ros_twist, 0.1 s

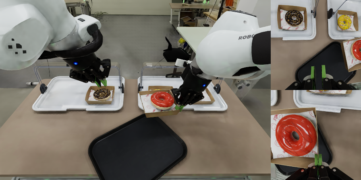R 370 -178 151, 3 26 -97, 14 -96 -25, 2. L 378 106 267, 36 -25 -90, 2 -96 28, 16. Camera -44 -3 566, 78 -1 -62, -1 -100 1

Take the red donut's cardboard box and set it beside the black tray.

right_twist: {linear: {x: -0.022, y: -0.057, z: 0.001}, angular: {x: 0.01, y: 0.00, z: 0.03}}
right_gripper: {position: 0.000}
left_twist: {linear: {x: -0.002, y: -0.010, z: -0.008}, angular: {x: -0.02, y: 0.04, z: 0.00}}
left_gripper: {position: 0.016}
